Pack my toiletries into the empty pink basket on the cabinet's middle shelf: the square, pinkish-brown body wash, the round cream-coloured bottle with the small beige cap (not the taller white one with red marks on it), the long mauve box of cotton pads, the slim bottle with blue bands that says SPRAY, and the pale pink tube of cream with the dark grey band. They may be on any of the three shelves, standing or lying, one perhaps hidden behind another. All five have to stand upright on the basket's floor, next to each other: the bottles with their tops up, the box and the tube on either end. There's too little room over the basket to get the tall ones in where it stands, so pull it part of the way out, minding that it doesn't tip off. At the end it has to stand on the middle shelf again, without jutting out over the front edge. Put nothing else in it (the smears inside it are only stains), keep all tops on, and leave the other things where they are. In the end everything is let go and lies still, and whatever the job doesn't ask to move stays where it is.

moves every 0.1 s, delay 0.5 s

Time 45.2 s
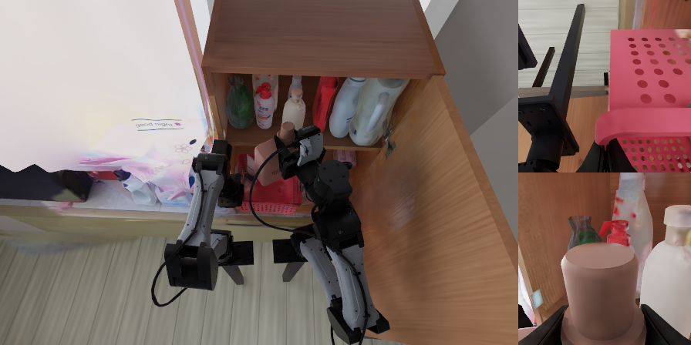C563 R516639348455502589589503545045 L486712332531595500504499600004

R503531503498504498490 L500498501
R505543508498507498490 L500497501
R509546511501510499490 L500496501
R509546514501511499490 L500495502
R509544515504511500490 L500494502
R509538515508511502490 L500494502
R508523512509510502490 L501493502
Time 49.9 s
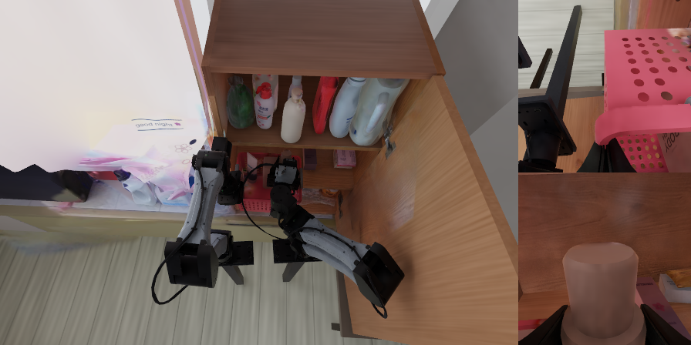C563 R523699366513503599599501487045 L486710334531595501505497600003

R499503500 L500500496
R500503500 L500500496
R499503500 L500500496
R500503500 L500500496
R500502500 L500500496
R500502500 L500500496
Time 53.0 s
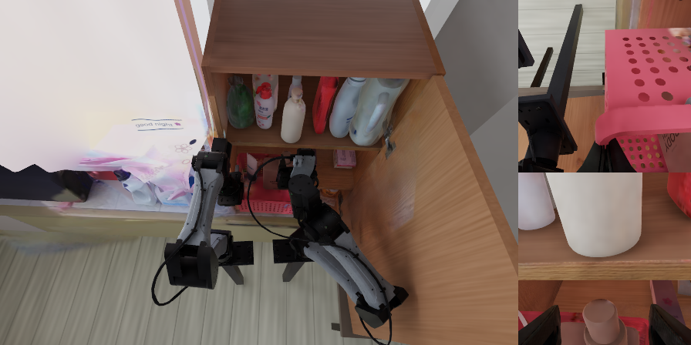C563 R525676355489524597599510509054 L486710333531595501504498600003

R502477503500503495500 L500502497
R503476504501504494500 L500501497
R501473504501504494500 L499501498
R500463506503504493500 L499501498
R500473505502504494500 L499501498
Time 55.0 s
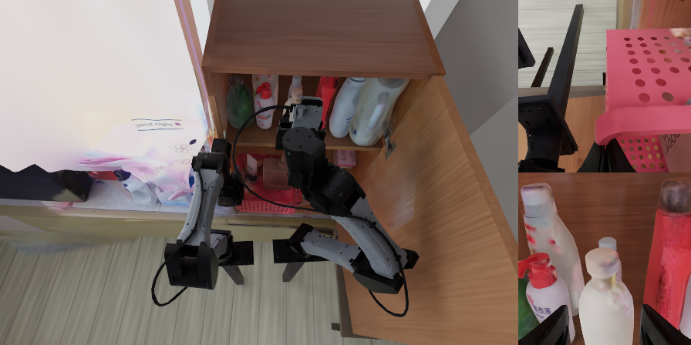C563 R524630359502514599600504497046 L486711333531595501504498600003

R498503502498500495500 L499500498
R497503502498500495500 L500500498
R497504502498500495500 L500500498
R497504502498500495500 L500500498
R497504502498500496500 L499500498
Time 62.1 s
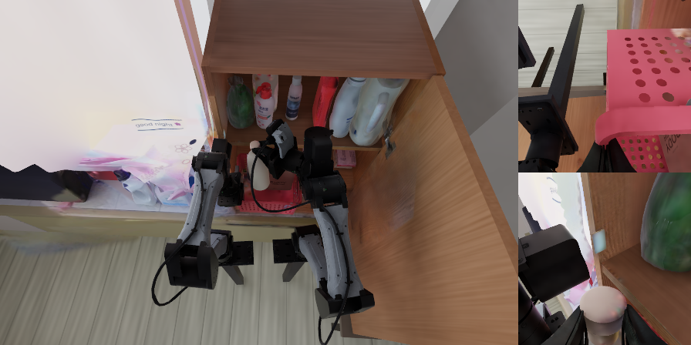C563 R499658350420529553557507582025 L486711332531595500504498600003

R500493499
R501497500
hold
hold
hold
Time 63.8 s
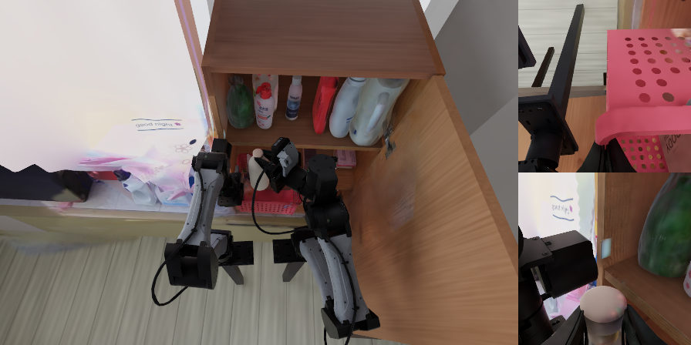C563 R500661342423515563563500577025 L486711332531595500504498600004

R496534515502507500490
R495538515501506498490
R494537515501506497490
R494533516502507496490
R495526515503507497490
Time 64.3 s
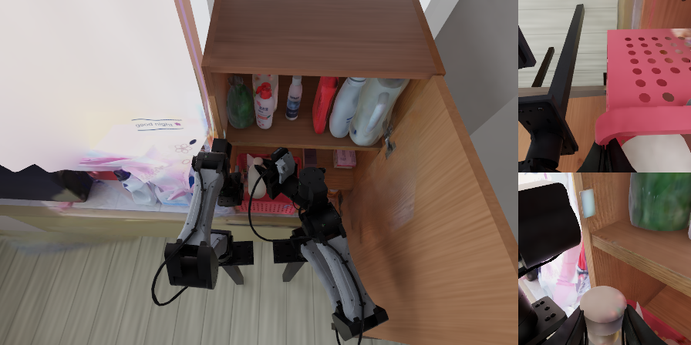C563 R500674346428516568569506572025 L486711332531595500504498600004

R497521517505508497490
R499518519506508498490
R499516519507508498490
R499513516507507498490
R500507513507506499490
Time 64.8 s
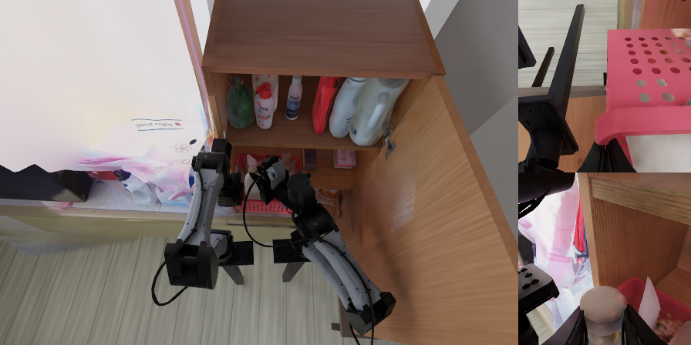C563 R495689347428522566568505573025 L486711332531595500504499600004

R501505511506506499490
R503507510505506500490
R502511509504505499490
R502515508503504499490
R502514508503504499490
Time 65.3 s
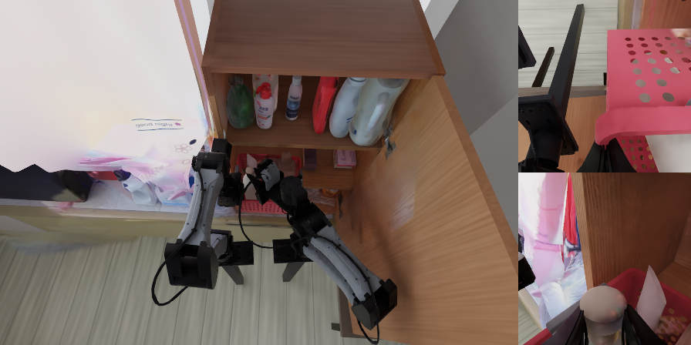C563 R493695350431522569571501571025 L486711332531595500504499600004

R502509507503504499490
R503506507503504499490
R503504507503504499490
R503504507503504499490
R503504506503504499490
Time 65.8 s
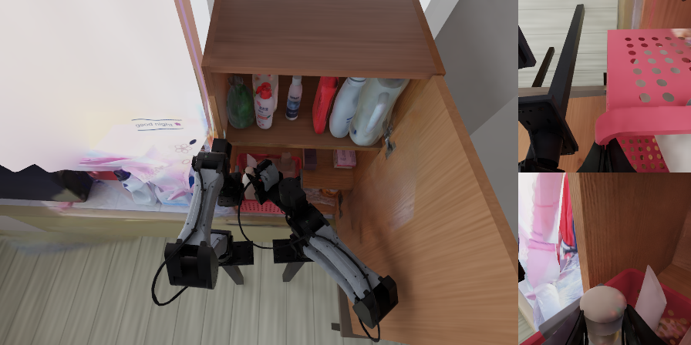C563 R493698351432520570572500570025 L486711332531595500504499600004

R503505506503504499490
R503504505503504499490
R502503504502503499490
R501501502
R501501502
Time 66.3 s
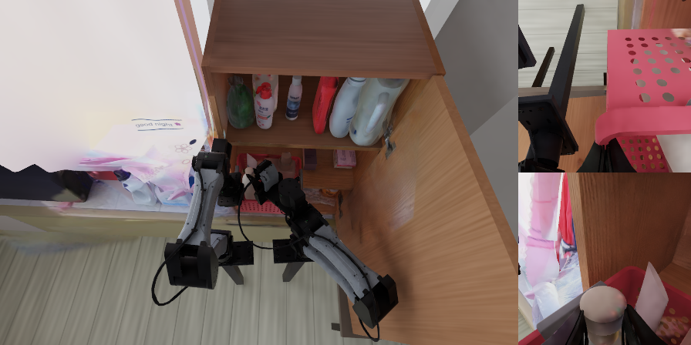C563 R493698352432520570572500569025 L486711332531595500504499600004

hold
hold
hold
hold
R500501499499499500514
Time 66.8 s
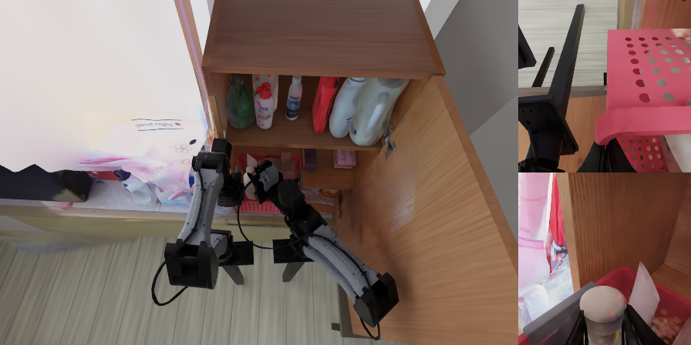C563 R494699353435519573574497567025 L486711332531595500504499600004

R500501499499499500513
R500502499499499500510
R500513497495499497500
R500517497494499496500
R500517497494499496500
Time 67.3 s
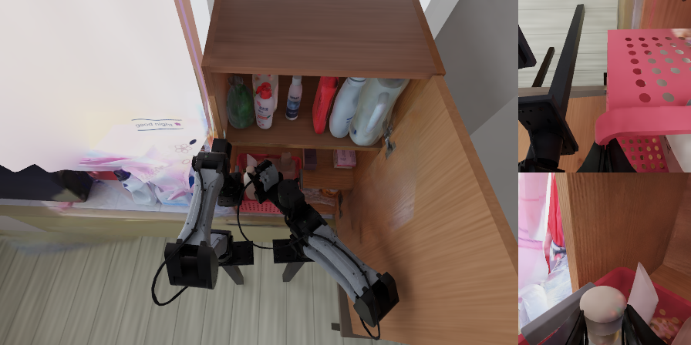C563 R494698353435518574574497567027 L486711332531595500504499600004

R506509495494500498500
R511502493494501500500
R514487495494504502500
R515473498495505504500
R516461500494508504505
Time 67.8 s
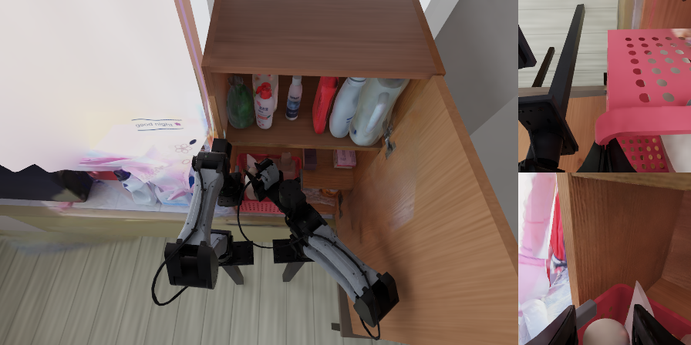C563 R494694354434512574575497567037 L486711332531595500504499600004

R519459503492511504505
R518462506490513502515
R520470512488517500512
R522480522486520497506
R524485528486523495500
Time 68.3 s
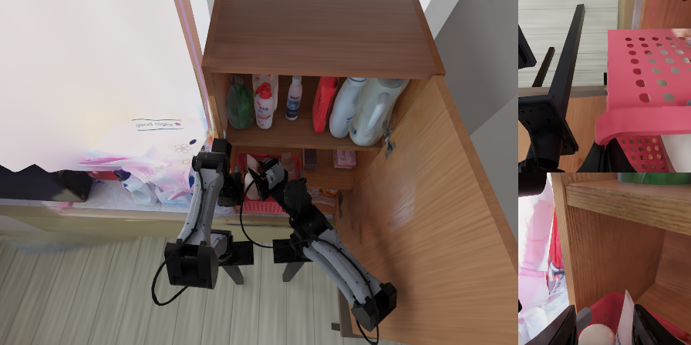C563 R498684353437507577577499564039 L486711332531595500504499600004

R528487533485526494500
R532487535486528494500
R536487535486530495500
R538487534487531495500
R538487532488531495500
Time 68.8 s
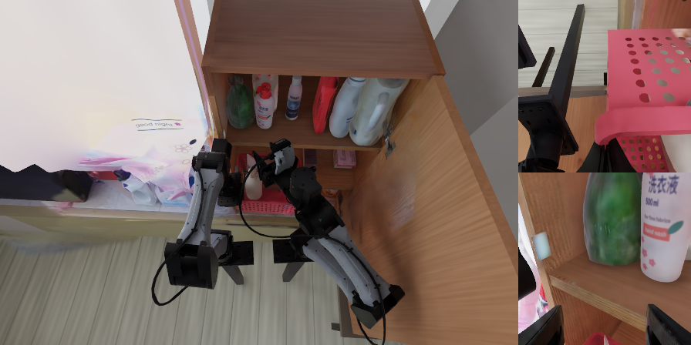C563 R503663356449508586586504551053 L486711332531595500504499600004

R540487531489531495500
R540486530490532495500
R541485528491532495500
R531494517492524496500
R524505507493516497500
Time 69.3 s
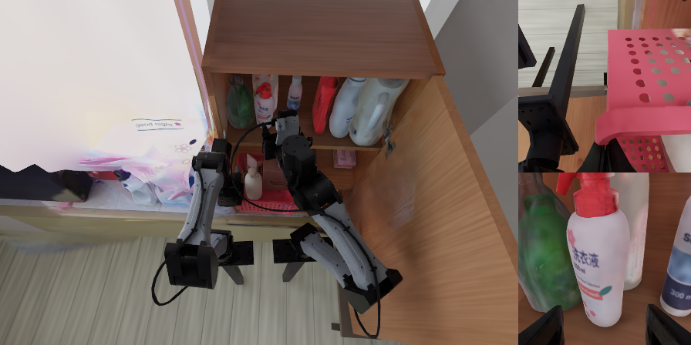C563 R512651370477518596597504522053 L486711332531595500504499600004

R517513498493510497500
R514510497495508498500
R512508498496506498500
R510507498496506499500
R508506499497504499500
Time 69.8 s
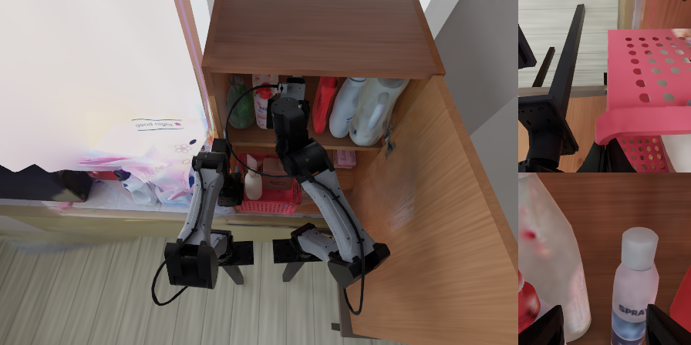C563 R520643381505525597600501495053 L486711332531595500504499600004

R505504499498503499500
R503504501
R501502501
R499501501
R499501501
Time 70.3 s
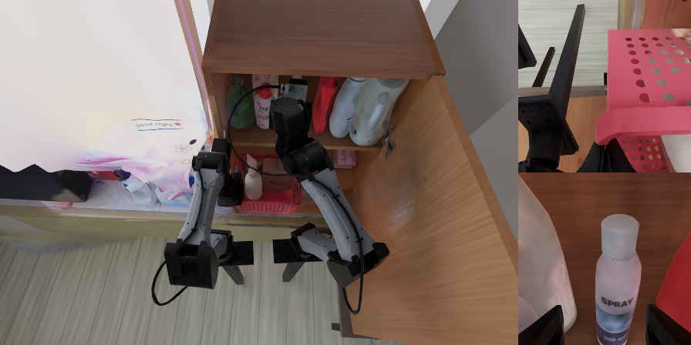C563 R523644380510527596599499490053 L486711332531595500504499600004

hold
hold
hold
hold
hold
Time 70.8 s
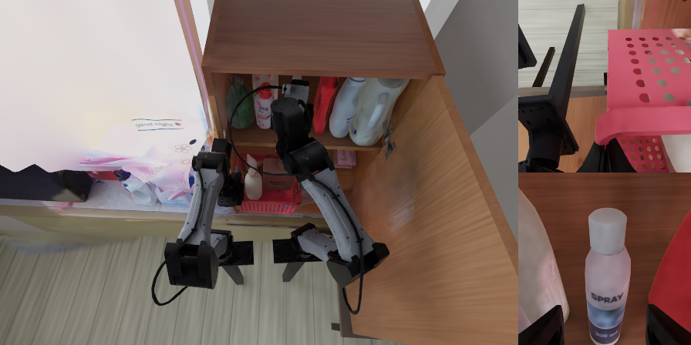C563 R524645380512528595599498488053 L486711332531595500504499600004

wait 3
R500500509
R502500518
R503500523
R499496524501497501500
R496491520503495502500
R495488518504494502500
R495489515504495501500
R494489514504495501500
R493489510504495501500
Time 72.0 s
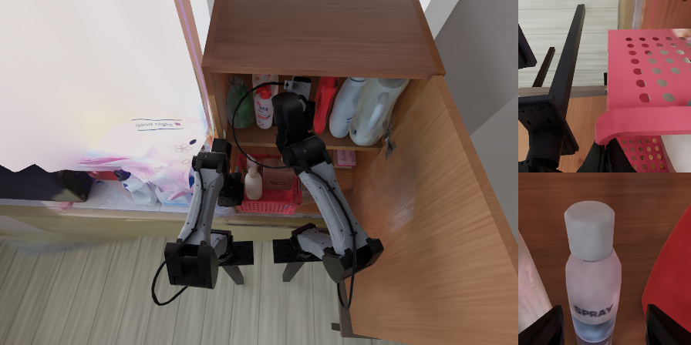C563 R527649386517532593599496483053 L486711332531595500504499600004

R494489506504495501500
R494489504504495501495
R494489503504496501495
R494489503504496501490
R495490502504496500490
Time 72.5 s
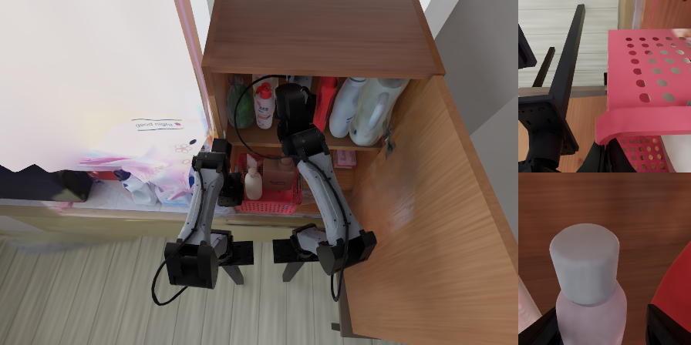C563 R528649391516532593599497484053 L486711332531595500504499600004

R495491502504497500490
R497494501502498500490
R499495501502499501490
R499495501502500501495
R499495501502500501495
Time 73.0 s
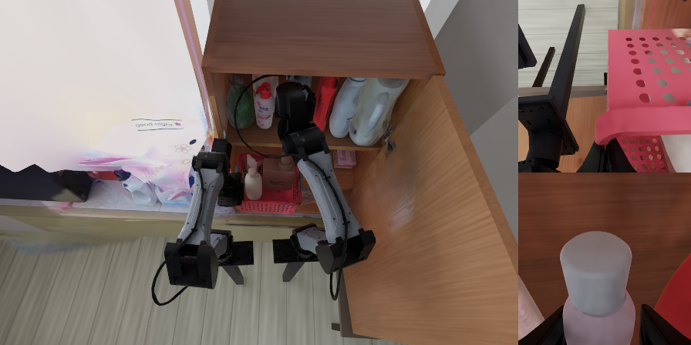C563 R527648392514531594599498486041 L486711332531595500504499600004

R500491499502500501495
R500487498502500501505
R499486492
R499490486
R498499477498499499500
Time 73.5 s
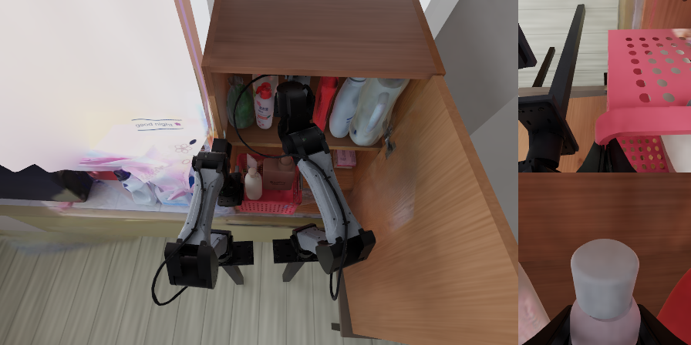C563 R526647392512530594599498488039 L486711332531595500504499600004

R499503468497498499500
R500502456497497499500
R503504450497497499500
R504510453496497498500
R505510459497498499500
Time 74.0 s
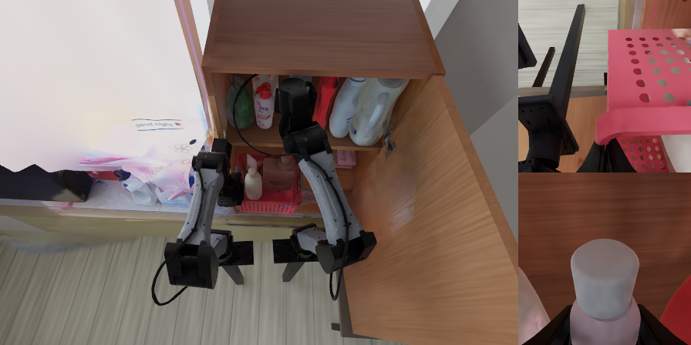C563 R526642391511527596599500489039 L486711332531595500504499600004

R506520470496501498500
R505531479493502497500
R505537489492504497500
R506534494493504497500
R506526495494505498500
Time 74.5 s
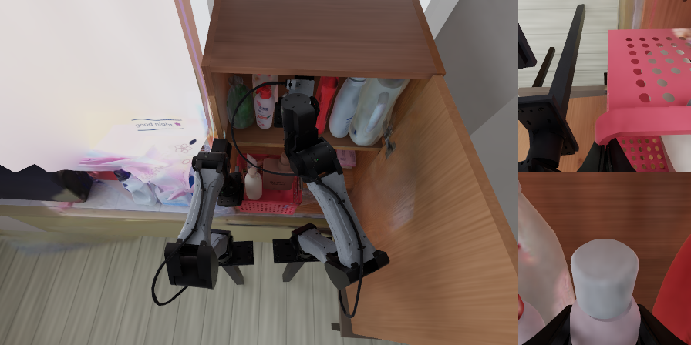C563 R524637376501523597600501498039 L486711332531595500504499600004

R506518495496504499500
R506513495497504500526
R506513495497504499526
R506513495497504499515
R506514496496504499500
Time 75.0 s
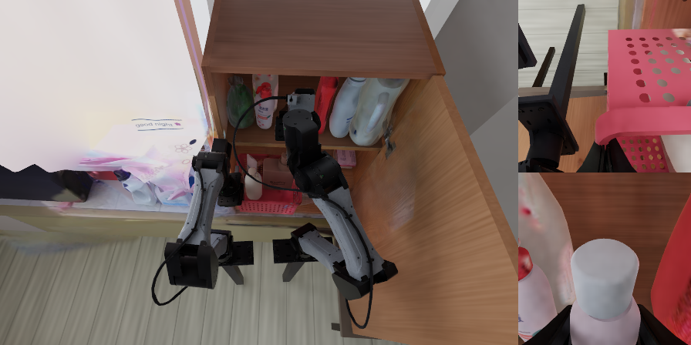C563 R524643372501526596600499500039 L486711332531595500504499600004

R504515497496503499500
R503513499496502499500
R501502498495501498500
R501488496495500499500
R500476495495500499500
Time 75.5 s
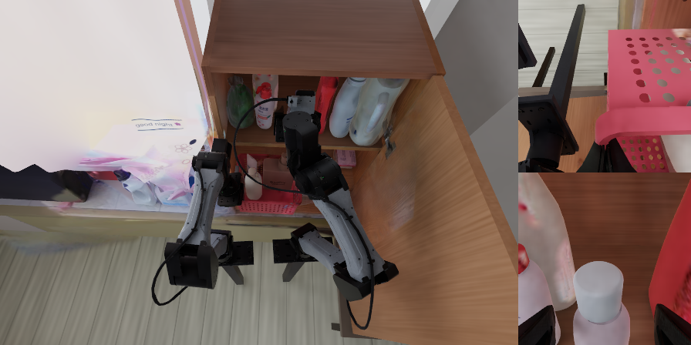C563 R525643371502525597600500498064 L486711332531595500504499600004

R500469496496500500500
R499484498495500499500
R500498499495500498500
R500506499495499497500
R500503499497499498500
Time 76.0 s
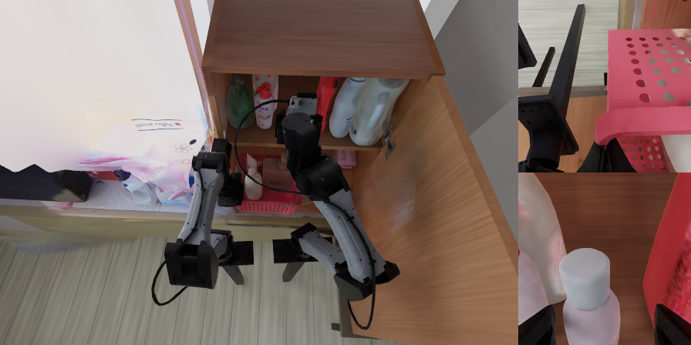C563 R526640369504527596600500496064 L486711332531595500504499600004

hold
hold
hold
R499498501
hold
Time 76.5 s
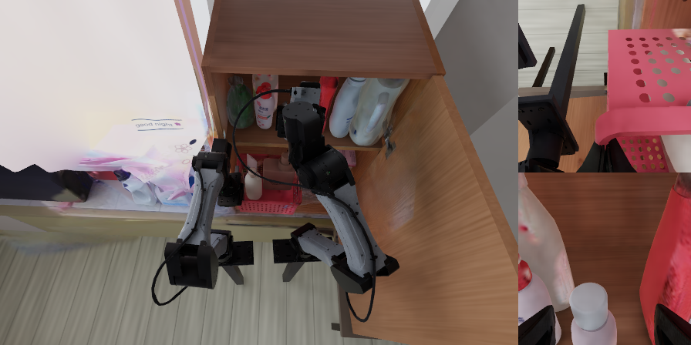C563 R526636369504530595600500495064 L486711332531595500504499600004

hold
R498500500
R498500500
R498500500
hold
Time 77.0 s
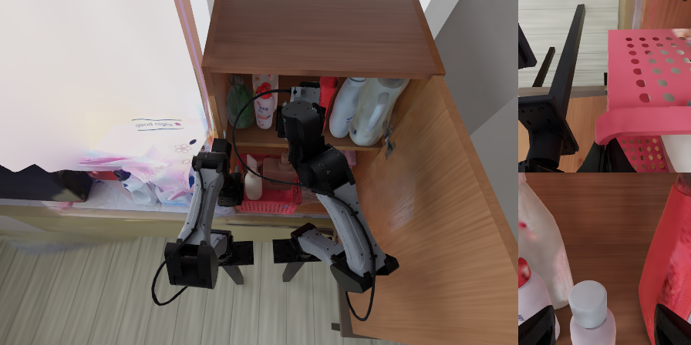C563 R526636369505531595600499495064 L486711332531595500504499600004

R496499504503499500495
R494499508505500499495
R493498510507500499490
R493499512507500500490
R495497510506501500490
R498496507505501501491
R499496505504502501490
R499499504503502500490
R500500504503502500490
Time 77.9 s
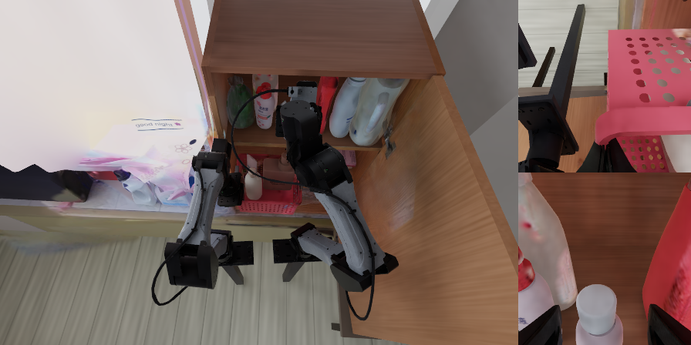C563 R524637371503530595600498497051 L486711332531595500504499600004

R500500504503502500490
R501500503502502500490
R502498501502502500490
R502497500501501500490
R502498499501501500490
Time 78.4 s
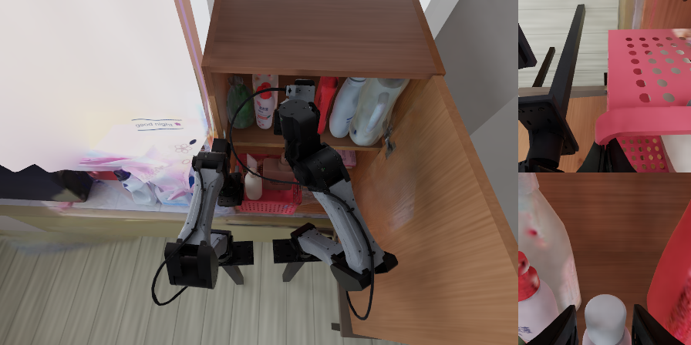C563 R523636372502527596600499498033 L486711332531595500504499600004

R502498499501501500495
R501498499501501500495
R501493496502500501495
R500488493504500502505
R499484491504500503500
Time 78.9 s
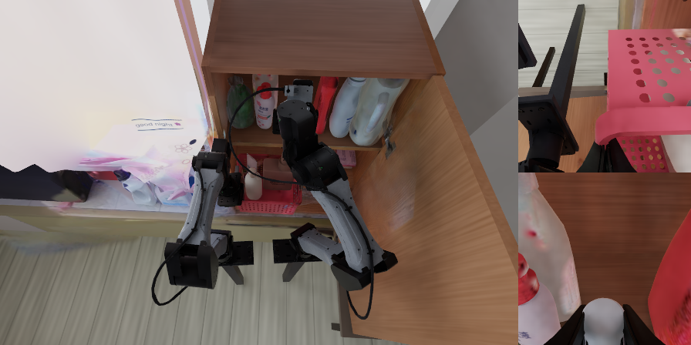C563 R523637373504526596600498497023 L486711332531595500504499600004

R499479490505500504500
R498476485505494504500
R496475481505487504500
R490478474504480503500
R482480469504473502500
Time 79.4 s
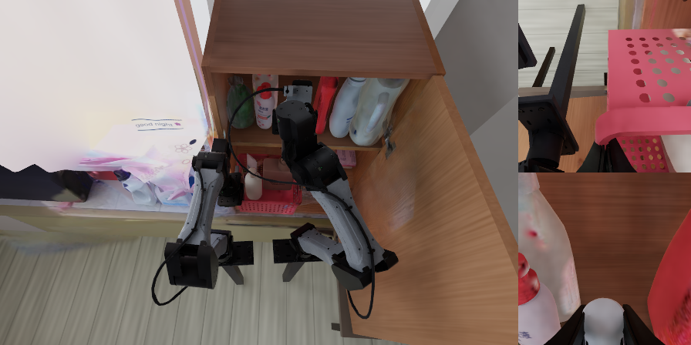C563 R522637372504526597600497497023 L486711332531595500504499600004

R479486464502470502500
R476492461500468502500
R473506460498466501500
R471516459496466499500
R475517468496473499500
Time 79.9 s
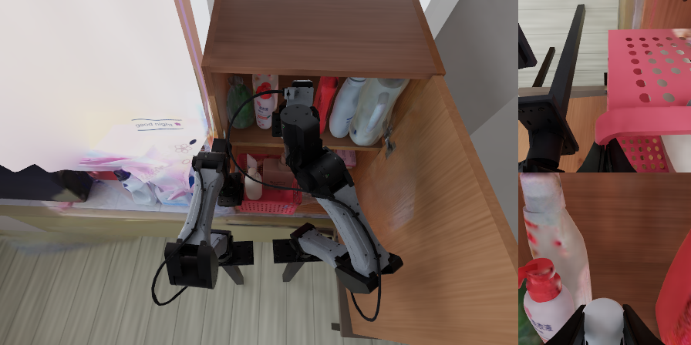C563 R520631367491520598600500509023 L486711332531595500504499600004

R474529474495474497500
R476537480495476497500
R477543482496477496500
R476538480498476498500
R476530479501476500500
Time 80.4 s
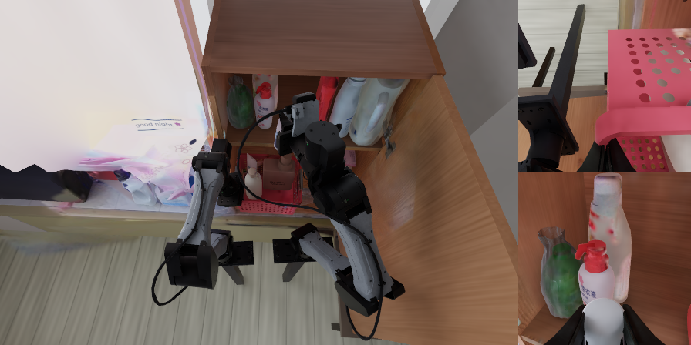C563 R515631354462519591592501539023 L486711332531595500504499600004

R479524482502478501500
R481513484504480502500
R482507485504482503500
R484504486504484503500
R485504487503485503500
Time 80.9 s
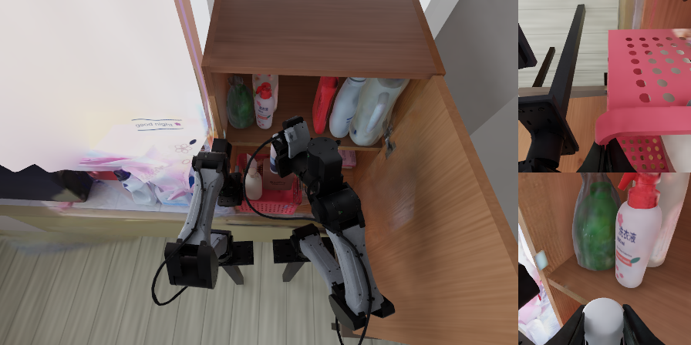C563 R511651349447530580583499555023 L486711332531595500504499600004

R488503488502487502500
R489501489502489502500
R489500489502489503500
R490500489502490503500
R491501490502490503500
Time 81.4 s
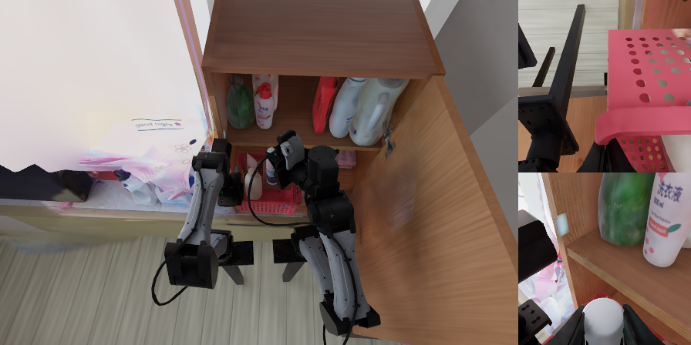C563 R508660347437531571575499566023 L486711332531595500504499600004

R491500490502491503500
R492497491502492503500
R492495491502492503500
R493493492502493503500
R493493493502494503500
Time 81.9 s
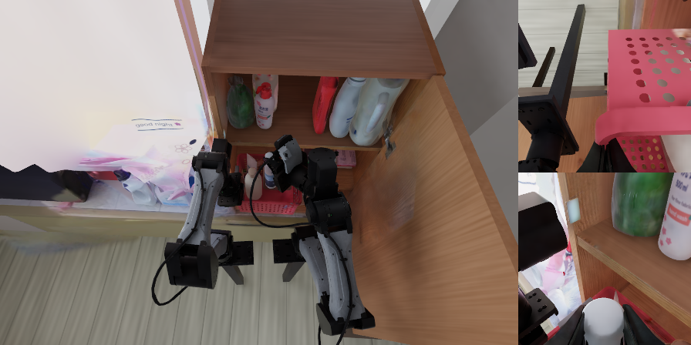C563 R507663346434533567571499570023 L486711332531595500504499600004

R493493493501494503500
R493493493501494504500
R494494493501495503500
R495494495501496503500
R497496496501497502500
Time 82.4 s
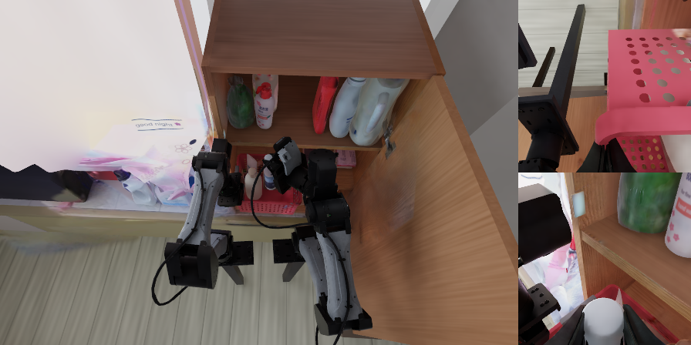C563 R506665345432532566569498572023 L486711332531595500504499600004

R498497498
hold
hold
hold
hold
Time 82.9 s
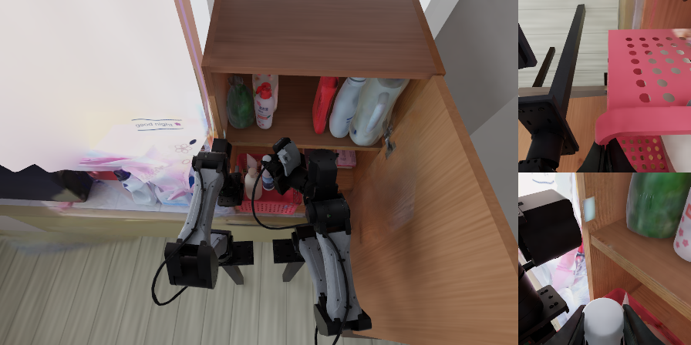C563 R505663344428530563566500575023 L486711332531595500504499600004

R509512503501508500500
R517525507502515501500
R518526509501516501500
R518531511499516500500
R516533514499515500500
R516542513498515500500
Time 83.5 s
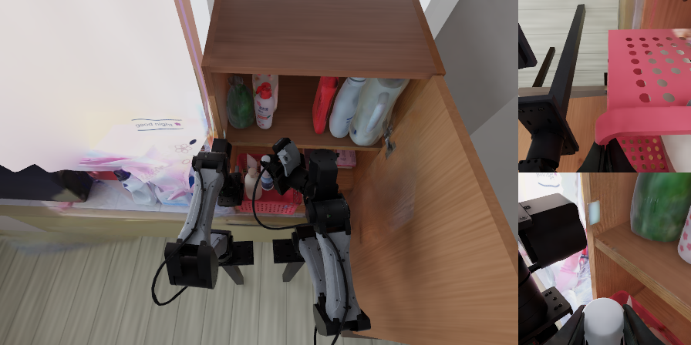C563 R504663343428529563565499576023 L486711332531595500504499600004

R510544509498511499500
R504542506499506498500
R500536505500503498500
R495533503499500498500
R491529502499497499500
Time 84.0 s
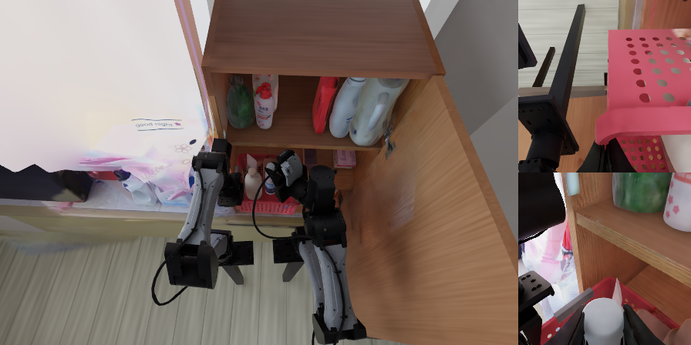C563 R509677344436528572575499566023 L486711332531595500504499600004

R491523501499496499500
R492518501499497500500
R491512500499496501500
R489510499500495502500
R492508500499497502500
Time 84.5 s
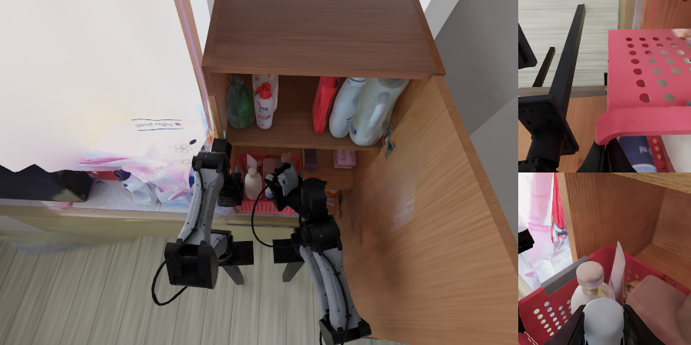C563 R506693343434531568572499570023 L486711332531595500504499600004

R494508501
R496507501
R497509501
R497510501
R498510502
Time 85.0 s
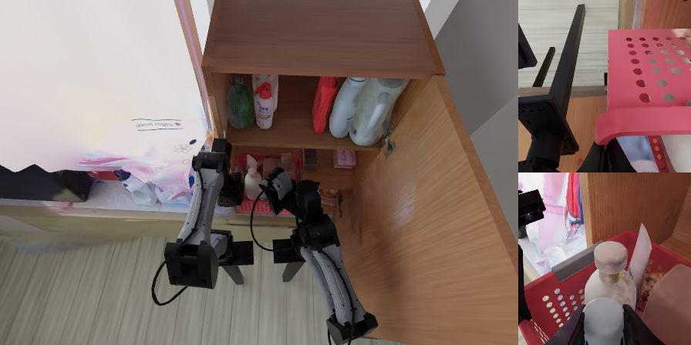C563 R503699342430532564567500574023 L486711332531595500504499600004

R499509502
R500506502
R500503502
R500502502
R500502502
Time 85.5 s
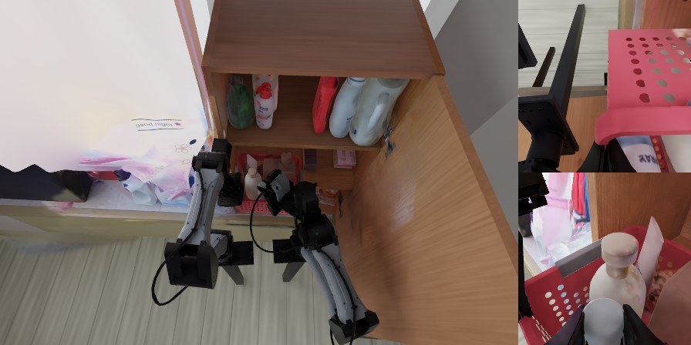C563 R502702342429532562566501575023 L486711332531595500504499600004

R500503502
R500503502
R500503501
R501502501
R501501502
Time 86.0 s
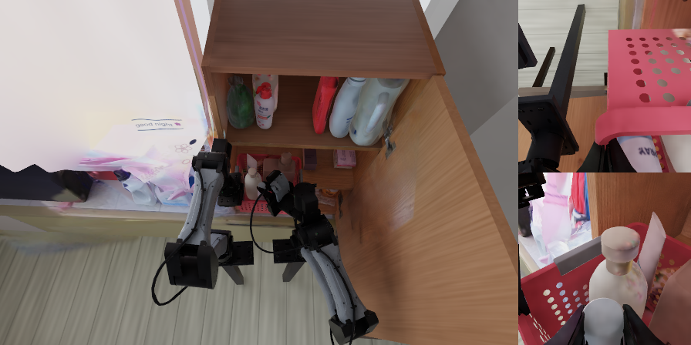C563 R501703342428531562566501575023 L486711332531595500504499600004

R502500502
R502500502
hold
hold
hold
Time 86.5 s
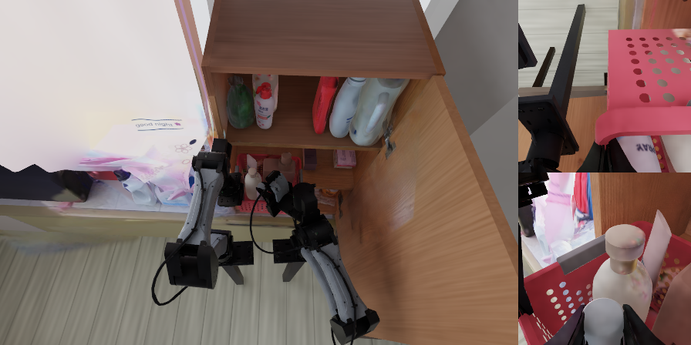C563 R501704342428531562565502576023 L486711332531595500504499600004

R501502500
R500504500
R500504500500500500516
R500502500500500500516
R500501500500500500510
R500504499
R501506499
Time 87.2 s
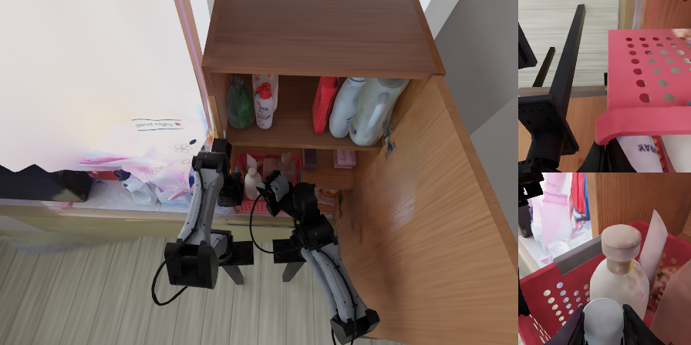C563 R501704342428531562566502575023 L486711332531595500504499600004

R501507498
R507495499498504502500
R513483500499507506500
R525479506500515506500
R533477510502520504500
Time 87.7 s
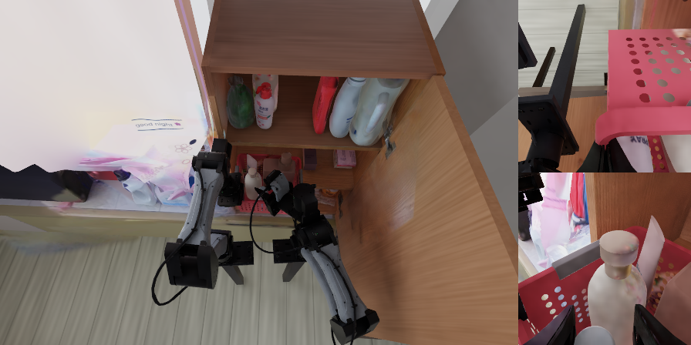C563 R501703343428529563566501575038 L486711332531595500504499600004

R535481510502520500500
R537488511502521497500
R540494512501522494500
R541496512500522492500
R544497512500523490500
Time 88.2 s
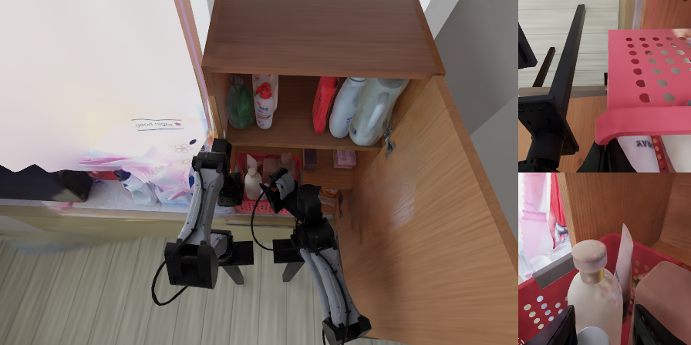C563 R508698346438524574577502564038 L486711332531595500504499600004

R545498512500523488500
R546503513498523488500
R547504513497522487500
R537501510497517489500
R537503511497515489500
